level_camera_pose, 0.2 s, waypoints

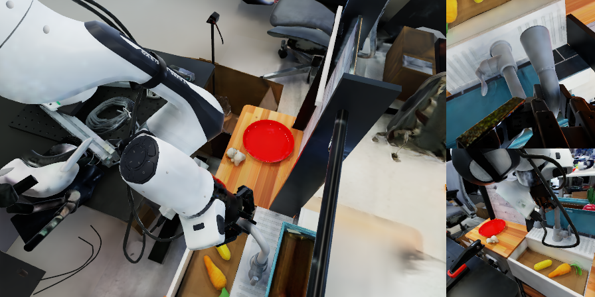R 56 612 179, 51 86 -1, 55 -31 78, 21. Camera 914, 0 84 54, 100 0 0
R514653295551586499555469578021

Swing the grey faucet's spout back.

R517653297549586487571469563000
